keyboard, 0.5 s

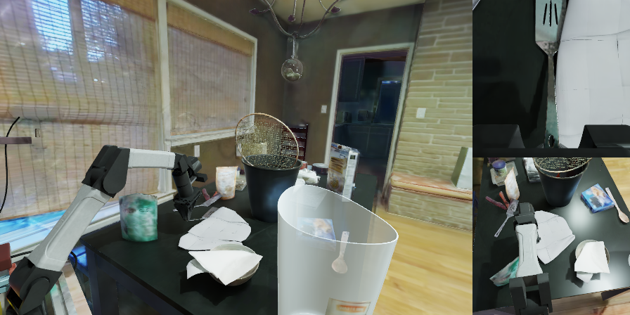R -193 440 848, 16 94 31, 90 -2 -43, 16. Camera 518, 1 22 98, 100 -2 0

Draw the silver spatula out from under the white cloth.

> d10 r21 s37 k10 q24 j1 x16
